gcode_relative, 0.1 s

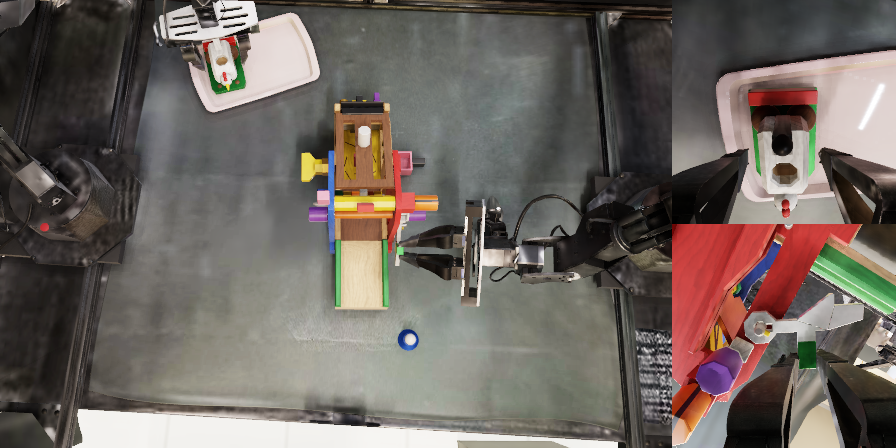R -65 -66 108, 6 97 -23, -86 -7 -51, 10. L 268 255 40, 0 0 -100, 27 -96 -1, 62. Camera -225 26 863, 25 2 -97, 5 -100 0

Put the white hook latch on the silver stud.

T1 G91 G1 X0.2 Y0.2 Z-2.5 A0.2 B-3.9 C0.0 S4.7
T2 G91 G1 X0.5 Y0.0 Z0.0 A0.0 B0.0 C0.2 S62.5
